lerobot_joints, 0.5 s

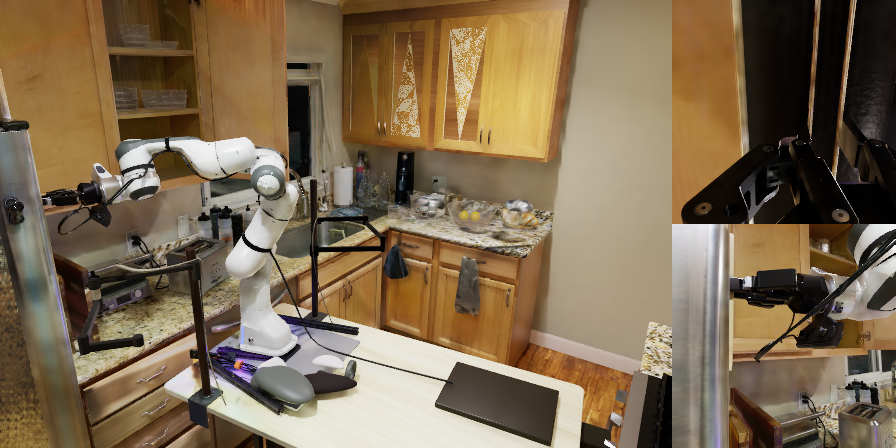R joints 12 -30 27 -132 120 138 -111, 376 478 615, 29 96 -1, -96 29 1, 26. Camera -994 1187 959, 46 -83 -31, -88 -48 0
{"j1.pos": 12.4, "j2.pos": -30.2, "j3.pos": 27.3, "j4.pos": -131.7, "j5.pos": 119.6, "j6.pos": 138.2, "j7.pos": -111.3, "grip.pos": 31}

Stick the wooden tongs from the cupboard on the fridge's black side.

{"j1.pos": 11.9, "j2.pos": -29.3, "j3.pos": 28.8, "j4.pos": -131.0, "j5.pos": 119.9, "j6.pos": 139.9, "j7.pos": -112.3, "grip.pos": 0}
